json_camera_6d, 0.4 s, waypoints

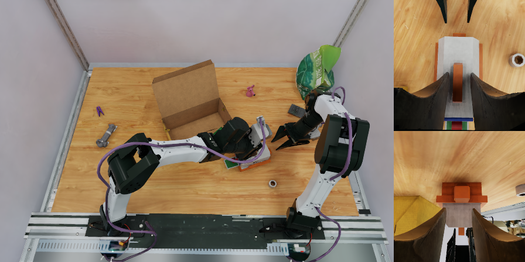R 308 50 995, -38 57 72, 31 82 -49, 37. L 206 70 949, 81 4 59, 32 82 -48, 27. Camera 956, -1 -50 -87
{"right": {"position": [0.308, 0.050, 0.995], "rotation": [0.871, -0.039, 0.489, 0.309, 0.818, -0.485], "gripper": 0.037}, "left": {"position": [0.206, 0.070, 0.949], "rotation": [0.497, -0.577, -0.648, 0.317, 0.816, -0.484], "gripper": 0.027}}

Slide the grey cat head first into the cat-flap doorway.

{"right": {"position": [0.308, 0.050, 0.995], "rotation": [0.871, -0.039, 0.489, 0.309, 0.818, -0.485], "gripper": 0.037}, "left": {"position": [0.185, 0.047, 0.902], "rotation": [0.488, -0.576, -0.655, 0.327, 0.817, -0.475], "gripper": 0.028}}
